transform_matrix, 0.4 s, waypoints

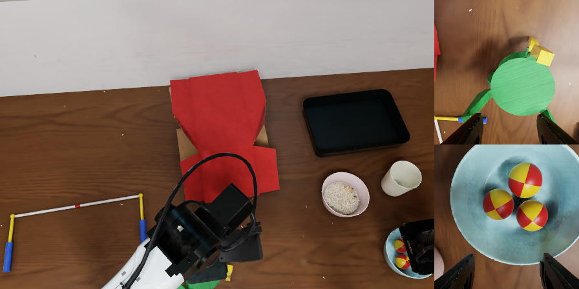R 198 -428 93, 13 -6 -99, -99 -7 -13, 47. L 200 14 205, 10 -9 -99, -99 -6 -9, 38. Camera 69 3 896, 47 -3 -88, -8 -100 -1
right matrix: 0.060 -0.989 0.133 0.198 -0.996 -0.068 -0.062 -0.428 0.071 -0.128 -0.989 0.093; gripper: 0.047
left matrix: 0.055 -0.994 0.097 0.200 -0.993 -0.064 -0.095 0.014 0.100 -0.091 -0.991 0.205; gripper: 0.038

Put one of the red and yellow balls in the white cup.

right matrix: -0.107 -0.992 0.061 0.198 -0.994 0.105 -0.044 -0.454 0.038 -0.066 -0.997 0.095; gripper: 0.046
left matrix: -0.107 -0.993 0.048 0.190 -0.994 0.105 -0.044 -0.011 0.039 -0.052 -0.998 0.195
